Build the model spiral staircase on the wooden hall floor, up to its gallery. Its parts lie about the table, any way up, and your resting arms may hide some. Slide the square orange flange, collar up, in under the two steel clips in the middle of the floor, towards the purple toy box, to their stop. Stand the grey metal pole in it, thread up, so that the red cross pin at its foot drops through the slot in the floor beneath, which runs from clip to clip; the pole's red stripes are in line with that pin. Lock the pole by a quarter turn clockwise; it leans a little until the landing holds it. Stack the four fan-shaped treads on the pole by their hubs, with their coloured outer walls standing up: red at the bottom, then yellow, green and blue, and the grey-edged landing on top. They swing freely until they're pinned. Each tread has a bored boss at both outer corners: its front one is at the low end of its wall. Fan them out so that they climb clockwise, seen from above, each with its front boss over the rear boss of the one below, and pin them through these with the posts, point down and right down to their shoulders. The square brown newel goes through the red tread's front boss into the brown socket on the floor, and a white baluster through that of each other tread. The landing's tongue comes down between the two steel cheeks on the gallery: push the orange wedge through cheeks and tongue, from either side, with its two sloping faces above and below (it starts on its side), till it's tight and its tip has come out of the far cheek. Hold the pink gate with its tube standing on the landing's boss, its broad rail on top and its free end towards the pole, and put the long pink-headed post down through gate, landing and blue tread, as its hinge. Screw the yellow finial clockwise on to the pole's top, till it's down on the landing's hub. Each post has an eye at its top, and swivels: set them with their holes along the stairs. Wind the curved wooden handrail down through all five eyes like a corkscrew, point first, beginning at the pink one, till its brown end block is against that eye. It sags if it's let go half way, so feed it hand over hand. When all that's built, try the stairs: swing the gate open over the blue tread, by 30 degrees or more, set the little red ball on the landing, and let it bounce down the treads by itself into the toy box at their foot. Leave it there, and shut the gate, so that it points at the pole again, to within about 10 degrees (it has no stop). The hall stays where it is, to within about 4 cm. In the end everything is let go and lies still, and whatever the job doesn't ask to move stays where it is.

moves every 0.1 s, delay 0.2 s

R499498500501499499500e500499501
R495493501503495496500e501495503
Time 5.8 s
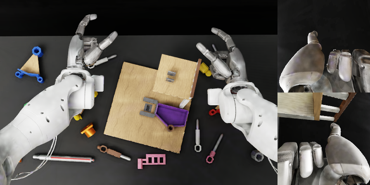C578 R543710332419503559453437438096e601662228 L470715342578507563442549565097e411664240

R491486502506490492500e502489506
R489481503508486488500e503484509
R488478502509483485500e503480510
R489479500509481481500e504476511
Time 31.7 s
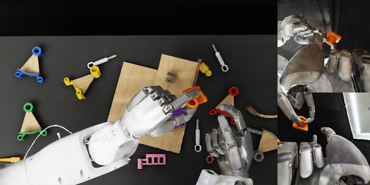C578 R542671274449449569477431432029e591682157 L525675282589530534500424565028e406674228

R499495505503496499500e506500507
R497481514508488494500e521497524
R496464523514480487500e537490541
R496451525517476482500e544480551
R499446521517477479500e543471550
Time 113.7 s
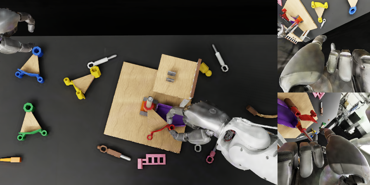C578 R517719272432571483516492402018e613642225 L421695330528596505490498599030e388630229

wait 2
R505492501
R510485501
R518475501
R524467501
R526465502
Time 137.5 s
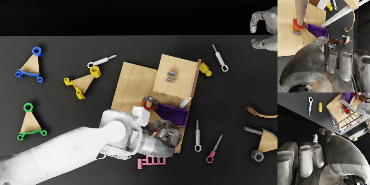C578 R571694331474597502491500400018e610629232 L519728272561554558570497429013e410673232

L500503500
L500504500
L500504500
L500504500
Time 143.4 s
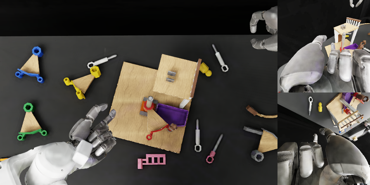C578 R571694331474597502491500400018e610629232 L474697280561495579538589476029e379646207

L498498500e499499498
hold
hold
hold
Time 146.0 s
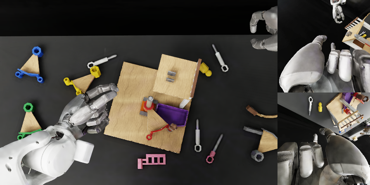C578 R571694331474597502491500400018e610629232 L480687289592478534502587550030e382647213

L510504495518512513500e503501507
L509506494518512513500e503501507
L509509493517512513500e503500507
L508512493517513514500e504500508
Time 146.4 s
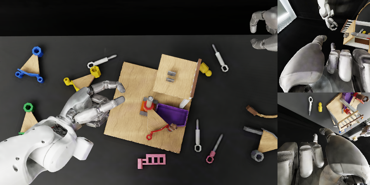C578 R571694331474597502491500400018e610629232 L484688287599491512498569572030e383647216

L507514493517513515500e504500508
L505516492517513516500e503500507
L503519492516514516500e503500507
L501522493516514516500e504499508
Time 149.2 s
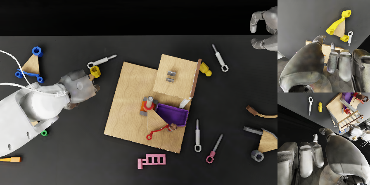C578 R571694331474597502491500400019e610629232 L450737301488598515569497572030e393643233

L497500503e500500501
Le500499500
hold
hold
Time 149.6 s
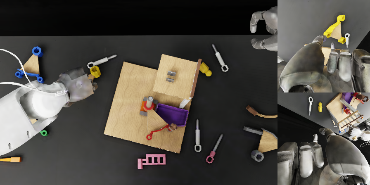C578 R571694331474597502491500400019e610629232 L449737302485597517570498571030e393643234

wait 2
L500502499500500500469
L500503499501500500469
L500502500
L500502500
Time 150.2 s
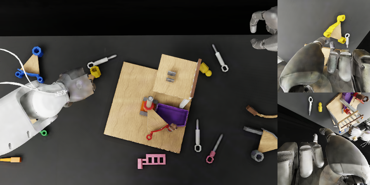C578 R571694331474597502491500400019e610629232 L449737302485597518570498571000e393643234

L500503500e504495505
L500504500e504495506
L501501502
L500502500
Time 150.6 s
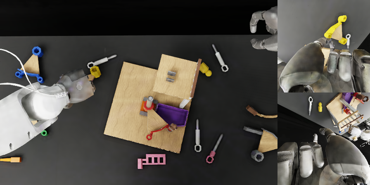C578 R571694331474597502491500400019e610629232 L449739302485597518571498571000e394642235

L500503500
L500504500
L500503500
L500503500e504495505
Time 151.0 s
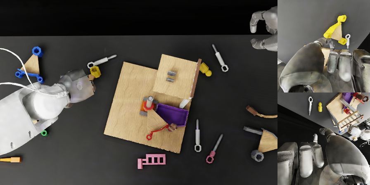C578 R571694331474597502491500400019e610629232 L449740302485597518571498571000e395642236

L500503500e504495506
L501501502
L500502500
L500503500
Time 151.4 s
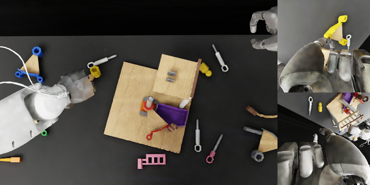C578 R571694331474597502491500400019e610629232 L449741302485597518571498571000e396641237

L500503500
L501503500
L500503500
L500503500
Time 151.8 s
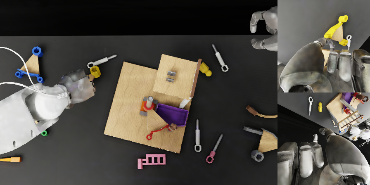C578 R571694331474597502491500400019e610629232 L449742302485597518571498571000e396642237

L500500500
L500500500
hold
hold
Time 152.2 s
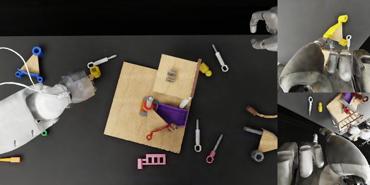C578 R571694331474597502491500400019e610629232 L449742303485597518571498571000e396642237

hold
L500500497
L500500495
L499501492
L499501490
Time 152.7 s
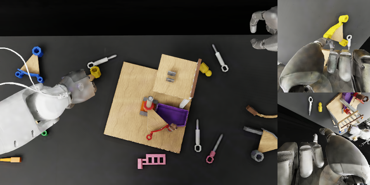C578 R571694331474597502491500400019e610629232 L449742302485597518571498571000e396642237

L499501492
L499501493
L499501491e499493500
L499500491e499493501
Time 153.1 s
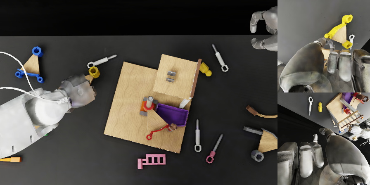C578 R571694331474597502491500400019e610629232 L449742298485597518571497571000e395641236

L500499495
L500500496
L500500495
L500500495
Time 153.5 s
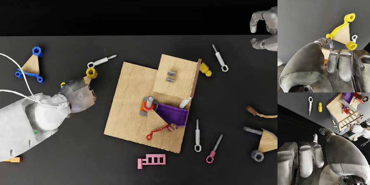C578 R571694331474597502491500400019e610629232 L449743295485597518571498571000e394640235

L500500495
L500500496
L499500498e502494503
L499500497e502493504
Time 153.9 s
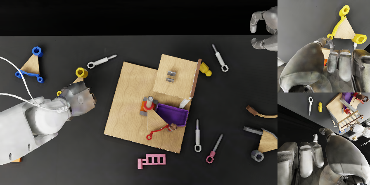C578 R571694331474597502491500400019e610629232 L449743293485597518571498571000e393639235

L501499498
L501499497
L500499497
L500500497
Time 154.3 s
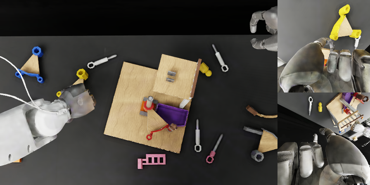C578 R571694331474597502491500400019e610629232 L449743291485597518571498571000e394638235

L500500497
L500500497
L500499498e502495503
L499499498e502494503
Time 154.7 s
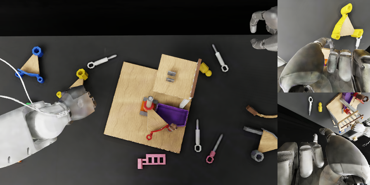C578 R571694331474597502491500400019e610629232 L449743290485597518570498571000e393637235

L501499498
L501500497
hold
hold
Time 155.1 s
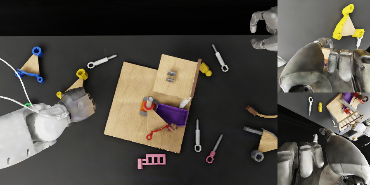C578 R571694331474597502491500400019e610629232 L449743289485597518571498571000e393636235

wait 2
L500494500
L500489500
L499484501
L499480500
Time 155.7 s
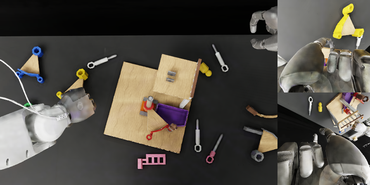C578 R571694331474597502491500400019e610629232 L449740289485597518570498571000e392635234

L500482500
L500487501
L500493500
hold
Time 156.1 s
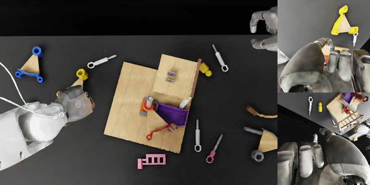C578 R571694331474597502491500400019e610629232 L449733289485597518571498571000e390632231

hold
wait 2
L498499504500498500500e500500500
L491495515499493499500e500500499
L482489528498486498500e499500499
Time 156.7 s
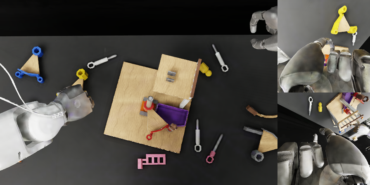C578 R571694331474597502491500400019e610629232 L448732291484597517568498573000e389632231

L476482536498480496500e499499498
L472476541497477493500e499498498
L470469544496475490500e499499498
L470464544496474487500e499499498
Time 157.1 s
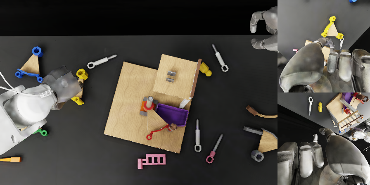C578 R571694331474597502491500400019e610629232 L439725304487599510546497589000e389631230

L472460540496475484500e499499498
L476458535497477483500e498499498
L479459530498480482500e499499498
L483463524499484483500e499499498
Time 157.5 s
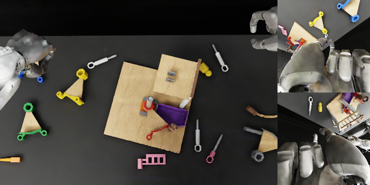C578 R571694331474597502491500400019e610629232 L426707322509600502509497600000e389631229

L487470518500489487500e499499499
L493482510500494493500e500500500
L498494504500498498500e500500500
hold
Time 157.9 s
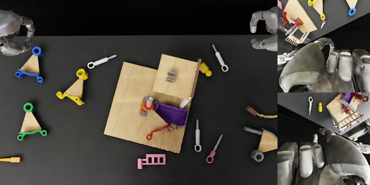C578 R571694331474597502491500400019e610629232 L421695330528596504491498600000e388630229

hold
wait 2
L505512496e500504499
L518541483500502502500e499513499
L533570465499505504500e499522497
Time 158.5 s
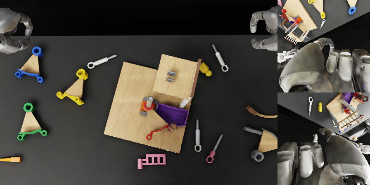C578 R571694331474597502491500400019e610629232 L422697330528596505490498600000e388632229

L545583447499506502500e499527495
L550576438500504499500e499527492
L544557441499503497500e499523491
L528532459499502497500e499514494
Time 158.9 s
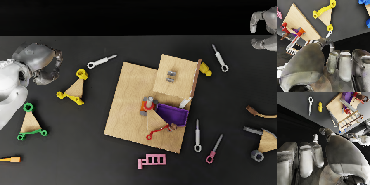C578 R571694331474597502491500400019e610629232 L440728309526597503497497600000e388640227

L509511484e499505497
L500502498
hold
hold
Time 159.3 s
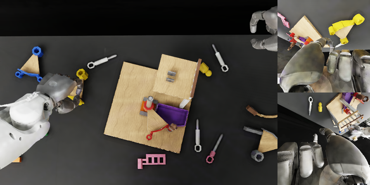C578 R571694331474597502491500400019e610629232 L447737299528596502499499600000e387645225

hold
L500501501
L500502501
hold
L500502500
L500504500
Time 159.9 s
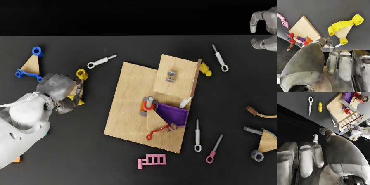C578 R571694331474597502491500400019e610629232 L447737299528596502499498600000e388646225

L501504500
L501502500
L500502500
L500503500
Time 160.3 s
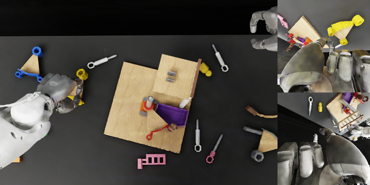C578 R571694331474597502491500400019e610629232 L447738299528596502499498600000e388646226

L500504499
L500503499
L501503500
L501503500
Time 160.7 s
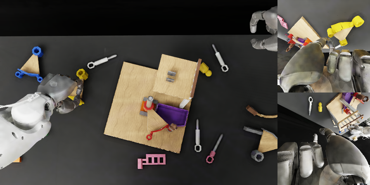C578 R571694331474597502491500400019e610629232 L447740299528596502499498600000e389647226

L500503500
L500504500
L500504500
L500503499
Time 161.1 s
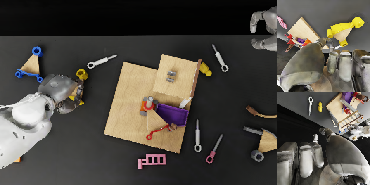C578 R571694331474597502491500400019e610629232 L447741299528596502499498600000e389647227

L501502499
L501503500
L500500500
L500500500
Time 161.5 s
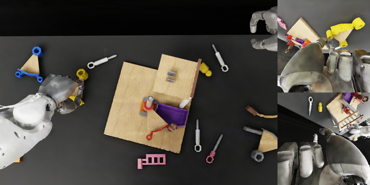C578 R571694331474597502491500400019e610629232 L447742300529596502499498600000e389648227

hold
L500500500
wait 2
L499500497
L498500496
L497500495
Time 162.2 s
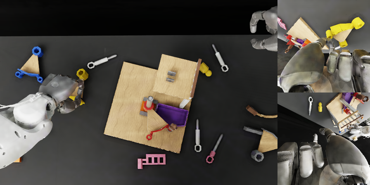C578 R571694331474597502491500400019e610629232 L447742299529596502499498600000e389648227

L497500495
L497500496
L497500496
L498500496
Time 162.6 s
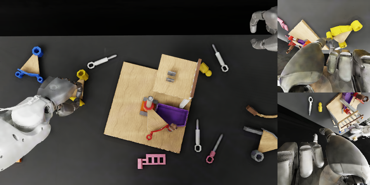C578 R571694331474597502491500400019e610629232 L446742297528596502499498600000e388647225

L499500498
L499500498
L498500497
L498500497
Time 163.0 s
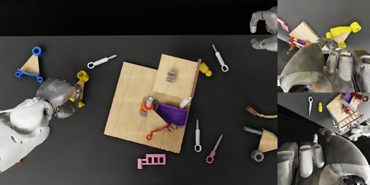C578 R571694331474597502491500400019e610629232 L445742296528596502499498600000e388647225

L498500497
L498500497
L498500497
L498500497
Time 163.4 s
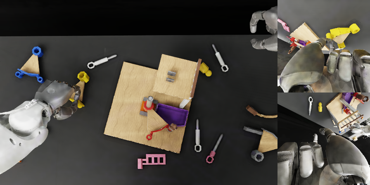C578 R571694331474597502491500400019e610629232 L444742295528596502499498600000e387647224

L499500498
L499500498
L499500497
L498501497
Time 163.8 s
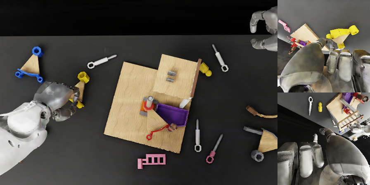C578 R571694331474597502491500400019e610629232 L444742294528596502499498600000e386646223

L499501499
hold
hold
hold
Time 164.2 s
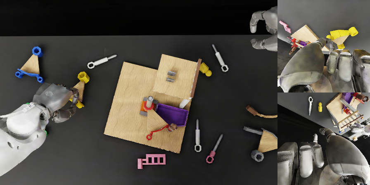C578 R571694331474597502491500400019e610629232 L443742293528596502499498600000e386646222

L500494500
L500489500
L499484500
L499480500
L499482501
L499486501
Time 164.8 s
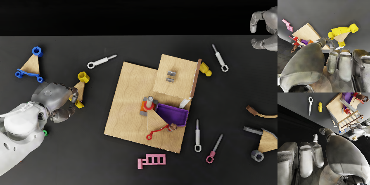C578 R571694331474597502491500400019e610629232 L444736293528596501499499600000e384644220

L500493501
L500498501
hold
hold
